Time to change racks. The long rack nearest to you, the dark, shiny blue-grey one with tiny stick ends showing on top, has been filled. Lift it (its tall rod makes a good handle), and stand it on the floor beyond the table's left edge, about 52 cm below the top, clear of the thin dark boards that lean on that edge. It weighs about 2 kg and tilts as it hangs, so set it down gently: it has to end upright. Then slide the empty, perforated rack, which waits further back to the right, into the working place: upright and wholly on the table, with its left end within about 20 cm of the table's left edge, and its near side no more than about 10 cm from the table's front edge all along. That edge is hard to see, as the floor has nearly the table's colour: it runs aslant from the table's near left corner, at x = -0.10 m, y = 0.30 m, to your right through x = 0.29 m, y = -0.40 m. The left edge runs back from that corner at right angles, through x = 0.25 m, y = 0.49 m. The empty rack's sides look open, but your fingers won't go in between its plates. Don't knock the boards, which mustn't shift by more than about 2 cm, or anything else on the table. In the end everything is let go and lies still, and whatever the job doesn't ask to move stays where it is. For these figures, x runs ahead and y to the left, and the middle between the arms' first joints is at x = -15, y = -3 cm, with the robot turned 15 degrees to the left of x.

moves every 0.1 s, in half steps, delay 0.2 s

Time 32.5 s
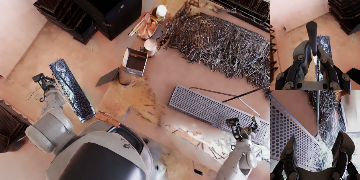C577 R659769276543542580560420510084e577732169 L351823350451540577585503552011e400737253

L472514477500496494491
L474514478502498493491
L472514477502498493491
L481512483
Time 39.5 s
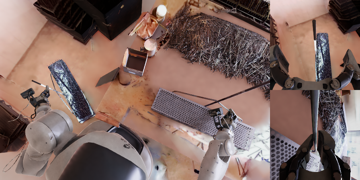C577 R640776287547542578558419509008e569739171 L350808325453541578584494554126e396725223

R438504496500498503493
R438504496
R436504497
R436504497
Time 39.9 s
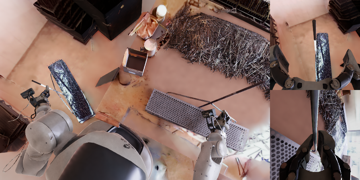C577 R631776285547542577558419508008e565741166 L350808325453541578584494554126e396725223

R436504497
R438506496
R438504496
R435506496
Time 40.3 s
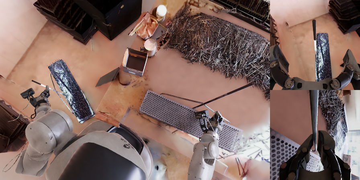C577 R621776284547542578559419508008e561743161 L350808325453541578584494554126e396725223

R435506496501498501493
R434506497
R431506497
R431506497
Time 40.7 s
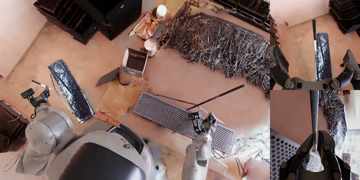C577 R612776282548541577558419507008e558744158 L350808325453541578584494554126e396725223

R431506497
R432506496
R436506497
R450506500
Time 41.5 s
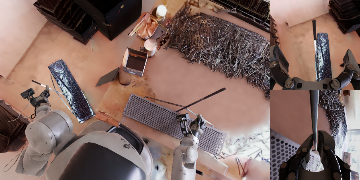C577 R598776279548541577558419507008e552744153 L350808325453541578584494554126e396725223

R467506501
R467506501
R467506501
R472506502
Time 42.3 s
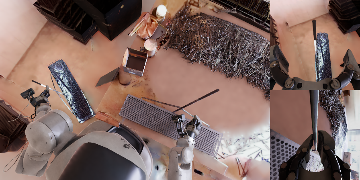C577 R592776278548541577558419507008e550745152 L350808325453541578584494554126e396725223

R482506504
R482506504
R482506504
R482506504
R480506502
R480506502
R482506504499498504540
R482506504499498504540
R487504501499498501535
R497500500500500500516
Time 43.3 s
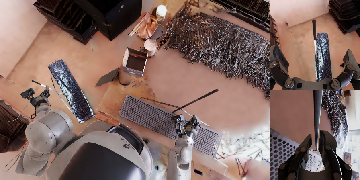C577 R590776279547542578559420508025e550745151 L350808325453541578584494554126e396725223

hold
hold
hold
hold
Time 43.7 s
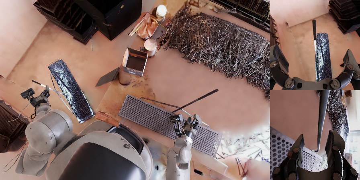C577 R589776279546542578559420508050e550745151 L350808325453541578584494554126e396725223

R497496494500500500527
R495494489500500500527
R486486474500500500540
R481480466500500500530
R475464457500500500540
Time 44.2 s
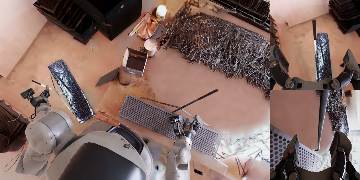C577 R588775277546542578559420508084e549743148 L350808325453541578584494554126e396725223

R474450453500500500528
R475440460500500500517
R481442468
R488454481
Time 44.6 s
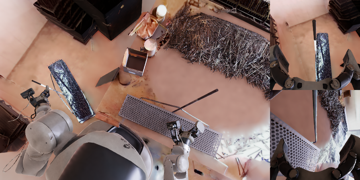C577 R583766268547543577559420509125e549740141 L350808325453541578584494554126e396725223

R495466489
R497484494
R500494497
hold
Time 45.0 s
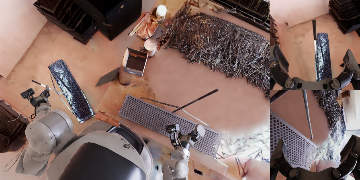C577 R581759266546542578559420508125e549737138 L350808325453541578584494554126e396725223

hold
hold
hold
hold
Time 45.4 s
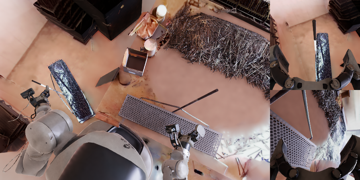C577 R581759265546543578559420508125e549737138 L350808325453541578584494554126e396725223

hold
hold
hold
hold
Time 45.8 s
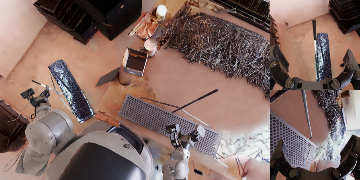C577 R581759265547543578559420508125e549737138 L350808325453541578584494554126e396725223

hold
hold
hold
hold
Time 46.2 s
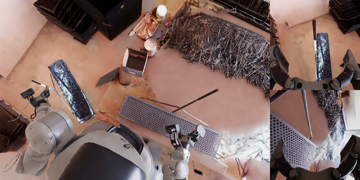C577 R581759265547543578559420508125e549737138 L350808325453541578584494554126e396725223

done
